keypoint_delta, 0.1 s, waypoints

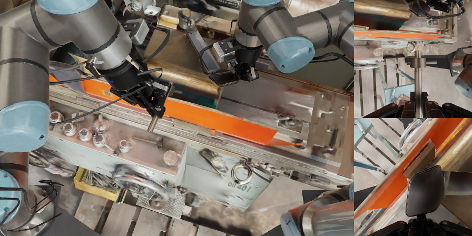R 176 809 519, 0 100 0, -40 0 92, 0. L -35 630 321, 38 91 -15, 86 -41 -31, 11. Camera 1315, 1 90 43, 100 -1 0

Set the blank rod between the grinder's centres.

R500500500500500499500500499 L516539553497506537515496521
